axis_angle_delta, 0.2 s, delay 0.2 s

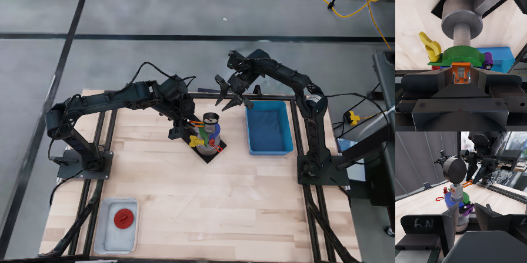R 186 -58 225, -67 66 -35, 70 71 0, 29. L 113 53 224, -4 -63 -77, 100 -5 -1, 23. Camera -297 23 1031, 42 1 -91, 3 -100 1

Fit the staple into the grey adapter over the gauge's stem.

right position: 0.0 0.0 0.0; rotation: 0.47 -0.35 0.81 0.1; gripper: 2.8
left position: -0.1 -0.3 0.2; rotation: -1.00 0.02 0.05 0.3; gripper: 0.0
